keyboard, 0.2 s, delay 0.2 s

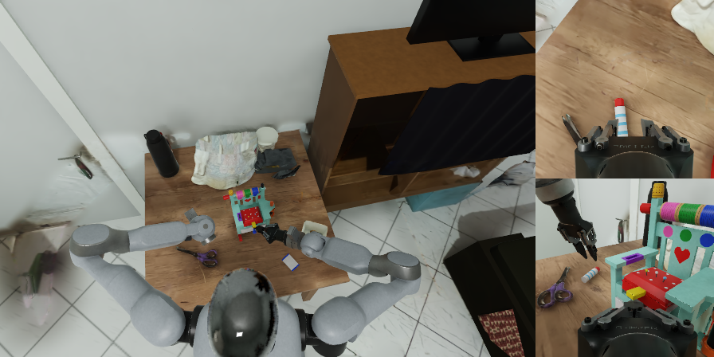R -40 1302 528, -83 38 42, 44 -1 90, 0. L -293 1324 522, -24 91 35, 80 -2 60, 35. Camera 1403, 1 86 52, 100 -2 0

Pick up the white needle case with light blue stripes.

R> d1 f4 w1 L> a4 f8 s1 k1 q2 z2
